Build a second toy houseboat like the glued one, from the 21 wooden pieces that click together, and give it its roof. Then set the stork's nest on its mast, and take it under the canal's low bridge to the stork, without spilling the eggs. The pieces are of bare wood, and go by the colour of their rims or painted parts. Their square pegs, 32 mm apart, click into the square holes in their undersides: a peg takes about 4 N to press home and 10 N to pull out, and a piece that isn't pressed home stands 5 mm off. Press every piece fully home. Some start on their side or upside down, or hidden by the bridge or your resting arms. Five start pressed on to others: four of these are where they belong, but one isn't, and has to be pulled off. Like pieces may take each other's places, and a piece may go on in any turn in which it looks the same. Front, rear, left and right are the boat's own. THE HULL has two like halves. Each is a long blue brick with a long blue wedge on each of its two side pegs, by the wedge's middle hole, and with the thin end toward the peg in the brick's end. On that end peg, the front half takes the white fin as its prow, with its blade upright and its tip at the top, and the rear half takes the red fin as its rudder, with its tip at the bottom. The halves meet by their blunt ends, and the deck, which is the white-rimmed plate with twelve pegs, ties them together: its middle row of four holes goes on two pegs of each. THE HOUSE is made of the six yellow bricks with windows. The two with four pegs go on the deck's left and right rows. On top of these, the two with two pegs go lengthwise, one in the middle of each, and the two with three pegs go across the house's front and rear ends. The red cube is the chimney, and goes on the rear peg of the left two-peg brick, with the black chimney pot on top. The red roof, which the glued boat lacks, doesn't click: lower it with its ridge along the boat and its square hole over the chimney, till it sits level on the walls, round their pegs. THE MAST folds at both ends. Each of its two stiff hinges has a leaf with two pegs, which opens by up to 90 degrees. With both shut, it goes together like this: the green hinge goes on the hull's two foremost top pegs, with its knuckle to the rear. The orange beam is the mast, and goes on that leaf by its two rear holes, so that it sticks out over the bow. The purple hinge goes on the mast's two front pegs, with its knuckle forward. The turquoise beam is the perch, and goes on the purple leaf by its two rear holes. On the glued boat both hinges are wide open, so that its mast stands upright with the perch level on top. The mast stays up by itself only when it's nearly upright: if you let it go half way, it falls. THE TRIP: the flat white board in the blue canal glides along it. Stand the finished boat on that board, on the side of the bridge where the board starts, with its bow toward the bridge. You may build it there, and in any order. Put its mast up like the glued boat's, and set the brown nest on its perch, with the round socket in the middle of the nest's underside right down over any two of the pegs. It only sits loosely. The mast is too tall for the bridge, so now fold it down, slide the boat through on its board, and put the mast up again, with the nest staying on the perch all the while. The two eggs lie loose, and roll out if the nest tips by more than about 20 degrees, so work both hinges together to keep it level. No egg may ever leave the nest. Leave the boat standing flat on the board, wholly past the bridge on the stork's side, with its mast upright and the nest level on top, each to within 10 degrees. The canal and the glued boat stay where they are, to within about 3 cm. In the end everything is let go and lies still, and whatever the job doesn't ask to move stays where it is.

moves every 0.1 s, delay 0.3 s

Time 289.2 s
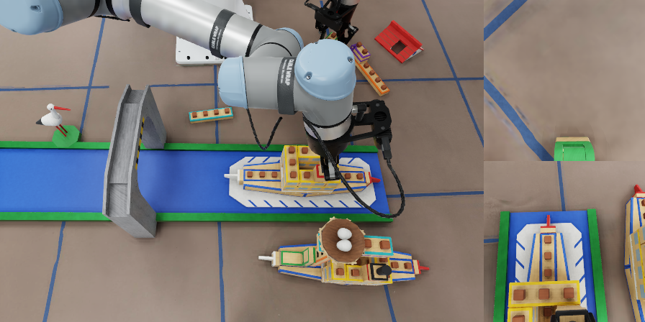C564 R557653319530595498500498400030 L586697455501600500422501563057

R502504500
R502504500
R501503501
R500503502
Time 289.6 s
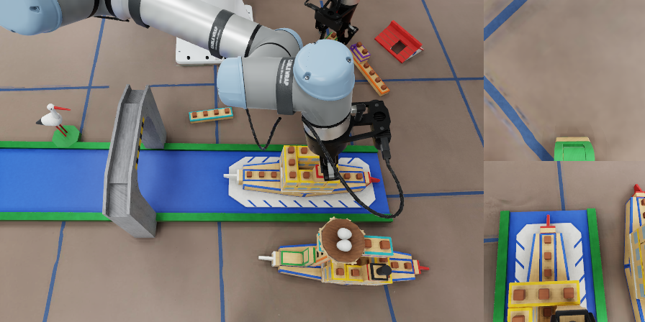C564 R557653319530595498500498400030 L586697455501600500422501563057

R500503502
R499503502
R499503501
R499503501
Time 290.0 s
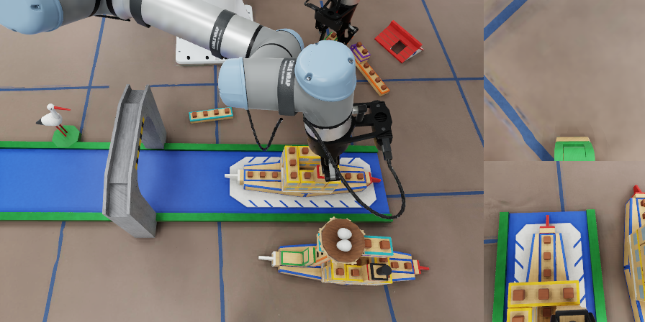C564 R558653319530595498500498400030 L586697455501600500422501563057

R499503501
R499503501
R499503501
R499503501
R499503501
R499503502
R498503502
R497503502
R496503502
R496503501
R496503501
R496503501
R497503501
R498503500
R500503499
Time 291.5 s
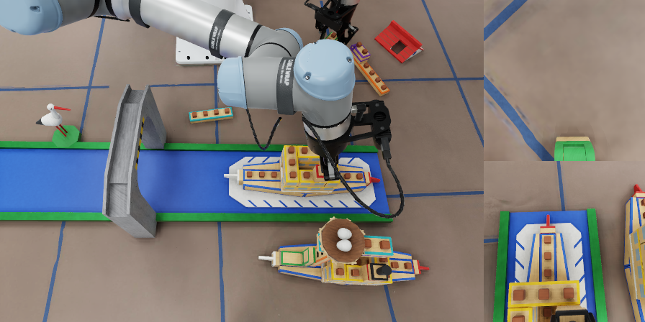C564 R557653319530595498500498400030 L586697455501600500422501563057

R500503499
R500503499
R500503500
R499503500
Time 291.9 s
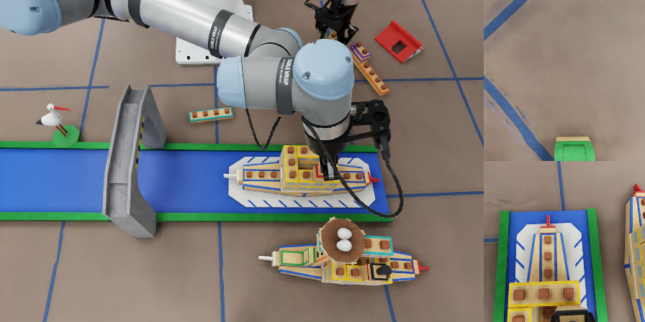C564 R557653319530595498500498400030 L586697455501600500422501563057

R499503500
R499503500
R499503500
R499503500
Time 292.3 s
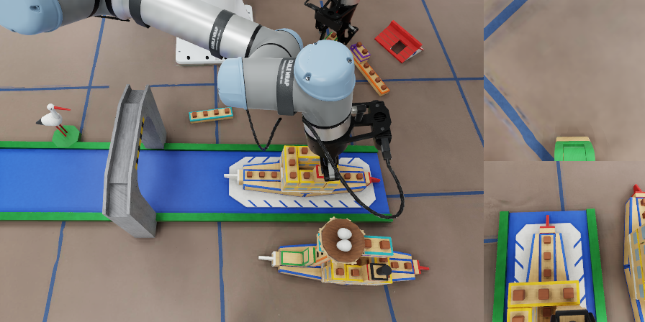C564 R557653319530595498500498400030 L586697455501600500422501563057

R498503500
R498503500
R498503500
R498503500
R498503500
R498501500501500500490
R498498500
R497495500
R497493499501500499490
R497493499
R499493498
R500495499
R500496499
R500497499
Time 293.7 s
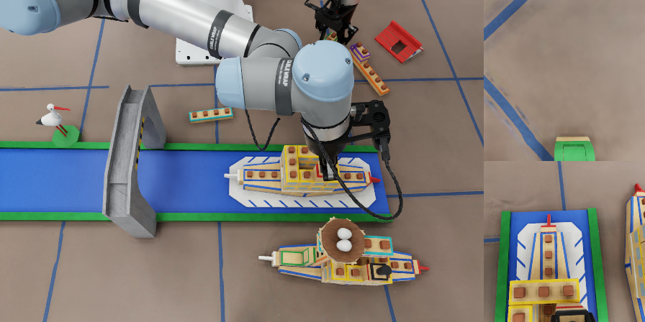C564 R557653319531595499500499400030 L586697455501600500422501563057

R500498499
R500498498
R500498498
R500498498
R500498499
R500498499
R500498499
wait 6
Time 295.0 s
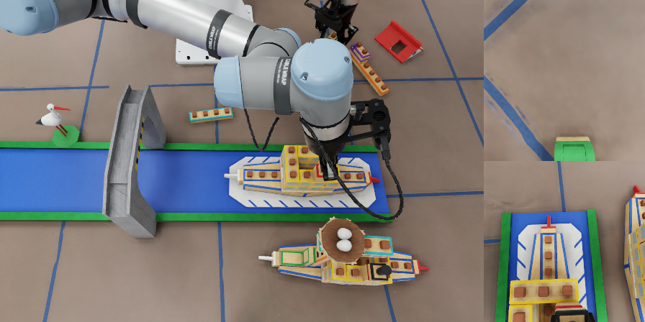C564 R557652319531595499500499400030 L586697455501600500422501563057

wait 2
R500504501 L500500500500500500460
R500507501 L500500500500500500460
R500508501 L500500500500500500460
R501510501
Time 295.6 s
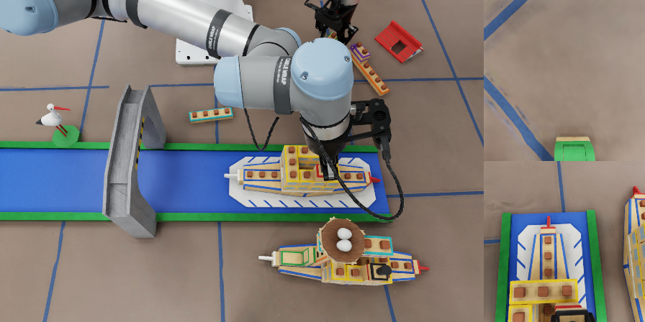C564 R557652319531595499500499400030 L586697455501600500422501563057

R501509502 L500500500500500500460
R501508502 L500500500500500500468
R501506502 L500500500500500500468
R501504502 L500500500500500500468
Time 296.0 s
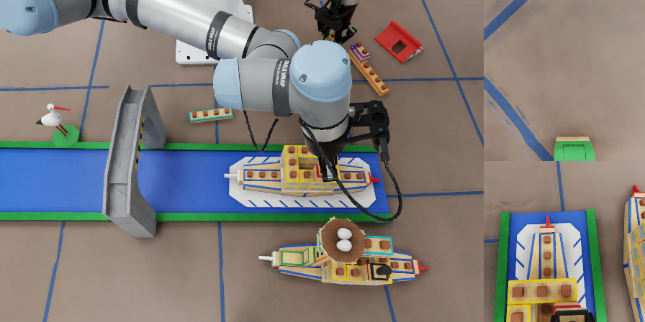C564 R556653318531595499500499400030 L586697455501600500422501563032

R501504502 L500495500
R500504503 L500491500
R500504503 L500480500
R500504503 L500471500
